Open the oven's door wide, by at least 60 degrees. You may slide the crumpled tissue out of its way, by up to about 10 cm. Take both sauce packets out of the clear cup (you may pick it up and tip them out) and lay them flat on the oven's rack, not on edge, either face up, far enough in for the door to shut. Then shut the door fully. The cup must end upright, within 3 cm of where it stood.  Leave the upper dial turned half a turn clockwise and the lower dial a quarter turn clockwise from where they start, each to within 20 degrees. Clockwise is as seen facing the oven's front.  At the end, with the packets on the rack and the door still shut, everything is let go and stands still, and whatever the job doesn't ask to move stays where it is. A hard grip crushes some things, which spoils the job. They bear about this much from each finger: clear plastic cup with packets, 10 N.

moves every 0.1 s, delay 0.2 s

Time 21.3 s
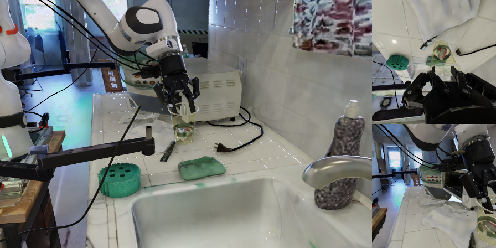C521 R499574462525586456590495543055e382458484

R483494500499500505500
R485493500499500504500
R488491500499499503500
R491491499
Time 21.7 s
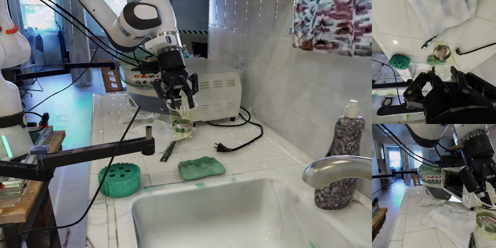C521 R497572462524586456591496542055e380457485

R493493498
R496497499
hold
R501502500
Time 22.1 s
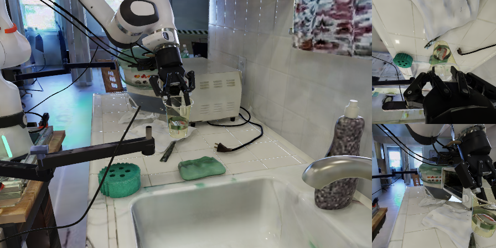C521 R494570462523586455590498543055e377456486

R503502501
R503502500
R504502501
R504501501
R504501501
R504501501
R504501501
R504501501
R504502501
R503502501
R502501500
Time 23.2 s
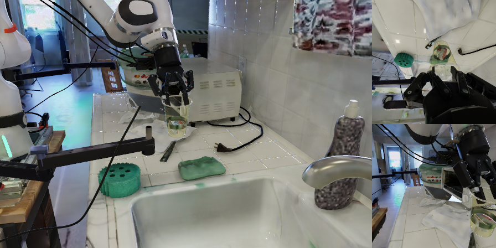C521 R494570462523586455590499543055e377456486

hold
hold
hold
hold
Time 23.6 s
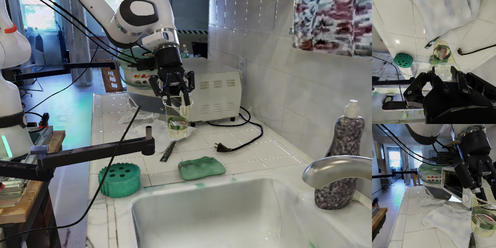C521 R495570462523586455590498543055e377456486

hold
R491490509507504502500
R483480518514509503500
R476469525518512505500
R469459527519513505500
R465456528519514506500
R463457529519514506500
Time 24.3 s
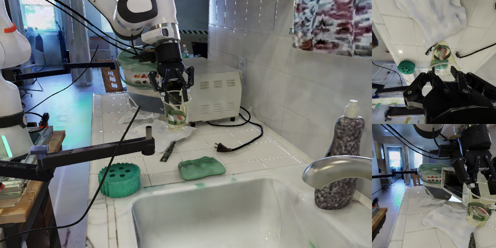C521 R492567468516593467594495533055e375455487

R465460530520514506500
R467464530520514505500
R472468529521514504500
R476471528521515503500
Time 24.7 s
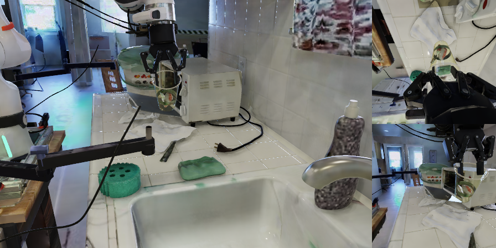C521 R484555477508599486598495517055e366453490

R481475528521515502500
R485478528521516501500
R489481529520516500500
R492484529520517500500
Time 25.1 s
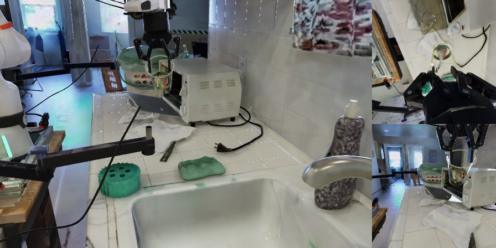C521 R479548486506600508600494501055e360452492

R496487529520519499500
R498491529520520498500
R501494528519521497500
R504497527518522496500
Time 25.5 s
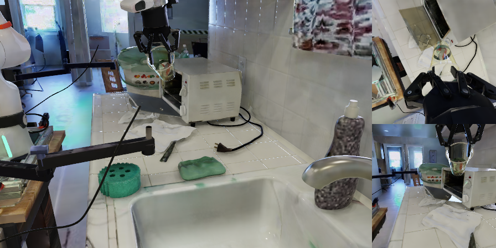C521 R480543494510595528599494485055e358452492

R507499527518523496500
R508500527518523496500
R510501528518523495500
R512501528518522495500
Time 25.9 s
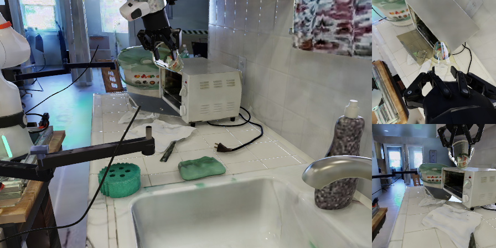C521 R484541503521587544594495466055e357452492

R516502531517519495500
R520503533517516494500
R515503524512511496500
R520507523510507496500
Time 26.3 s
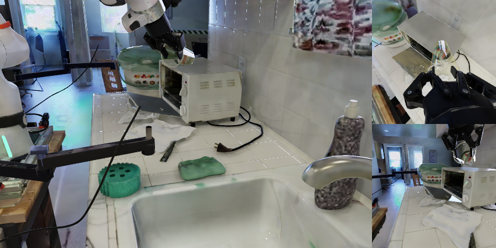C521 R491541513536576555585498448055e357452492

R525509523510504495500
R532509528511503493500
R537509532511502493500
R541510533510501493500
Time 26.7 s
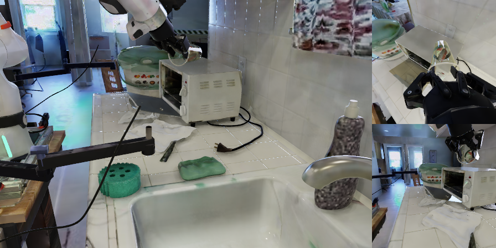C521 R496541521544566561581500442055e360452492

R542510534510501493500
R534508525507501495500
R528507527507501494500
R524505530508501494500
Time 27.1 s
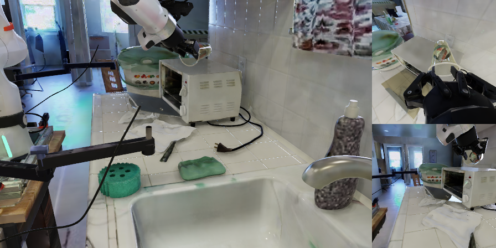C521 R506543530549555568581500441055e370454491

R515502535508501494500
R508502536508501494500
R501502535507501495500
R497501533506501495500
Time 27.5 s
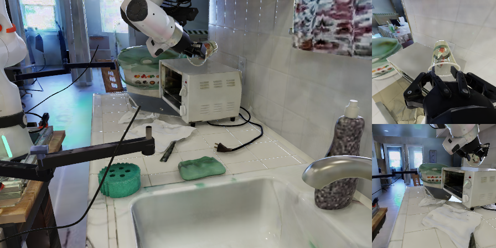C521 R512544539552545572581500441055e377456491

R495501532506501496500
R494501532506501496500
R492502532506501496500
R491503532506501496500
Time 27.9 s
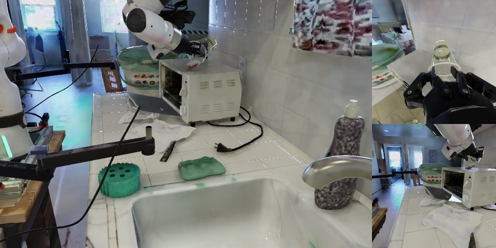C521 R512543550555536575581500441055e379457492

R489504532506500496500
R489504532506500496500
R488503532506500496500
R488502533507499496500
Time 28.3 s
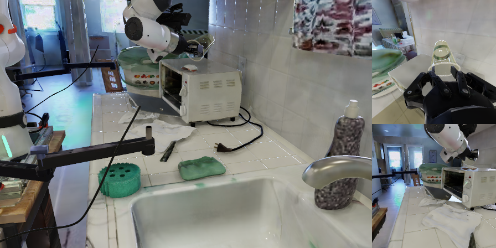C521 R510543560557529577580500440055e380457494

R488501531507499496500
R489501527507499496500
R491501522506499497500
R493502514504499498500
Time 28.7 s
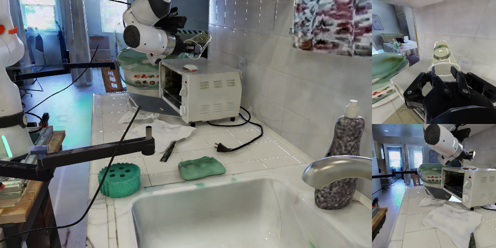C521 R508543569559521578580499440055e382458495

R493502512503500499500
R494501511503500499500
R493500512503500499500
R493500512503499499500
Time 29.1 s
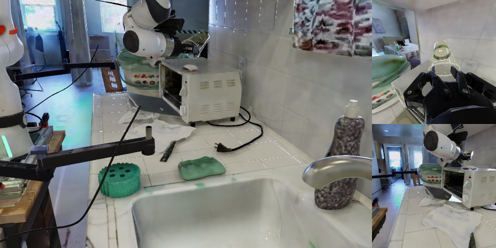C521 R507543574559517579580499440055e383459496

R493501512503499499500
R494501512504499499500
R494501510503499499500
R495502507
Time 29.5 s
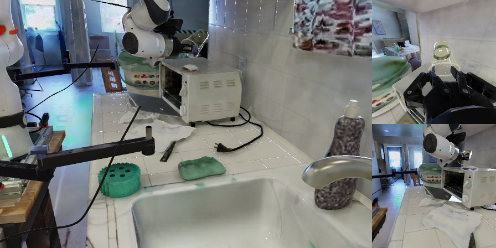C521 R506542577559515579580499440055e383459496

R496502504
R496501503
R496501502
R496500502
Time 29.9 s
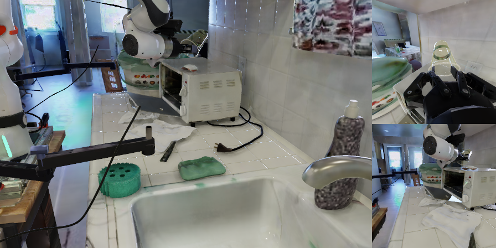C521 R506543579559513580580499441055e384459497

R496501502
R497501501
R497501500
hold
hold
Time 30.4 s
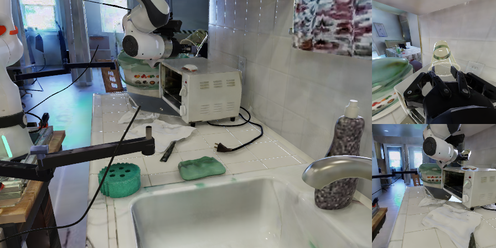C521 R505543579559512580581500441055e384459497

hold
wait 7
R494495486496500503500
R489492473492500506500
R483489461488500509500
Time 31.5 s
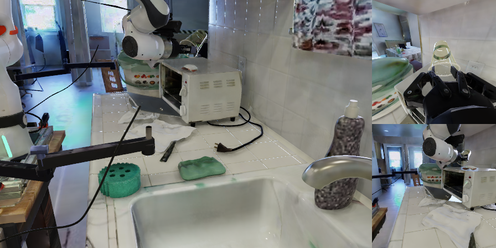C521 R505543579559512580581500441055e383459497

R483489466489500509500
R481488462488501510500
R479491459487501511500
R478494453486501513500
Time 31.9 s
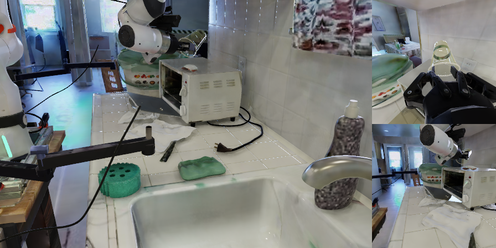C521 R503541571558522579581499441055e377456496

R483495462489501510500
R483497461489501510500
R482500458488501510500
R481502452486502511500
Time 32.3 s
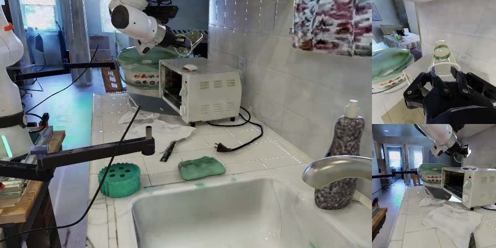C521 R498538560555535576581499442055e366453495

R486501461489502509500
R486500460489503509500
R484501458488502510500
R483501452486502511500
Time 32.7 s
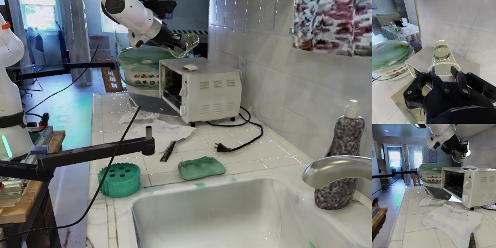C521 R493538549551547572582499442055e359452494

R487499462490502508500
R485498462490501508500
R483499460489500509500
R483501455487500510500
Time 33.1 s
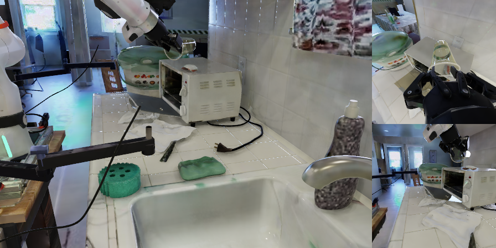C521 R490539538548558566581499442055e353452494

R483500451484498510500
R483500449482495510500
R487499461486496508500
R490498463485494507500
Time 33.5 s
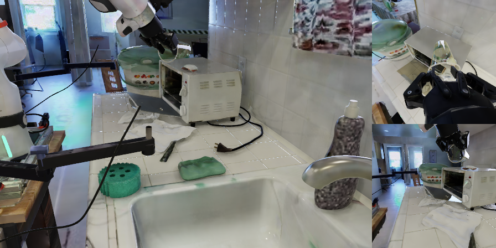C521 R485540526541569559583499444055e349452494

R492498463483491507500
R493498460481487507500
R495498458480486507500
R497498458480485507500
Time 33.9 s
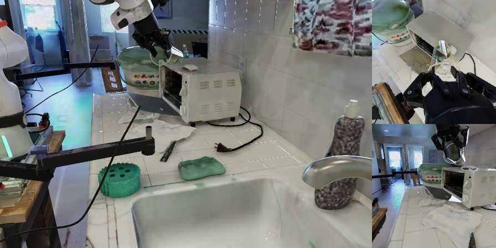C521 R479541516530580552588497453055e347452494

R499500458479484507500
R503502458479483506500
R506505458479482505500
R510508458478481504500
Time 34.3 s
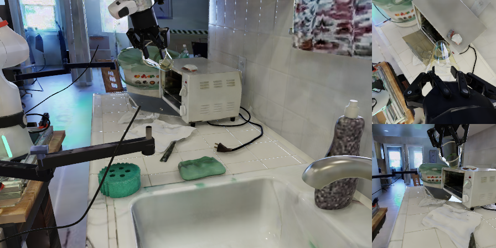C521 R474541505517590539595496468055e348452494

R512510458478481504500
R516512459477481503500
R519513460477481502500
R523515461477482501500
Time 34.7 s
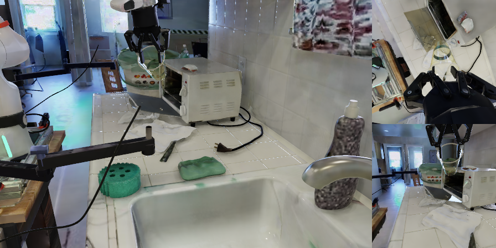C521 R472544494507597523599496486055e351452493

R526517462477482499500
R532520462477482497500
R537523463476482495500
R541526464476482494500
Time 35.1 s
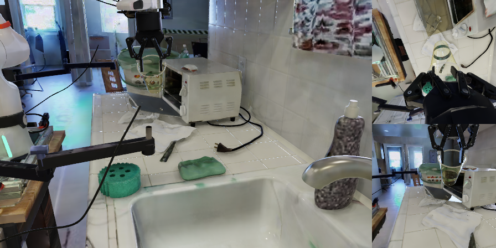C521 R473549484502600502600498504055e356452492

R542529465476482493500
R534522476483487494500
R534523478484488493500
R537523477482488492500
